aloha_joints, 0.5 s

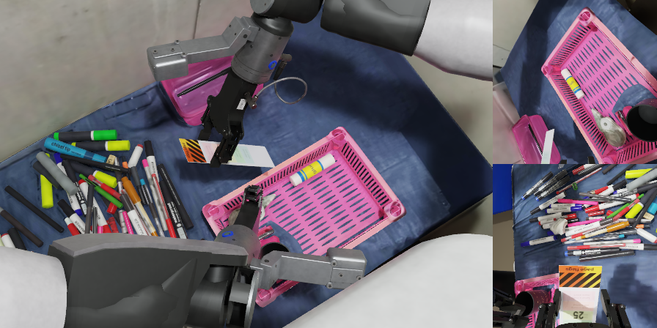R joints 61 42 -71 -84 34 47 66, 402 -62 192, -19 58 -80, 92 -18 -35, 51. L joints -104 10 134 -128 -52 42 21, 289 -71 179, 41 -46 -79, -61 51 -61, 27. Camera 124 51 900, 30 -19 -94, -54 -84 0
[-1.821, 0.183, 2.346, -2.235, -0.913, 0.737, 0.363, 0.39, 1.058, 0.740, -1.238, -1.465, 0.591, 0.821, 1.148, 0.73]

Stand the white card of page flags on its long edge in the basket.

[-1.850, 0.188, 2.508, -2.245, -0.521, 0.735, 0.414, 0.38, 1.045, 0.752, -1.255, -1.445, 0.654, 0.773, 1.134, 0.53]
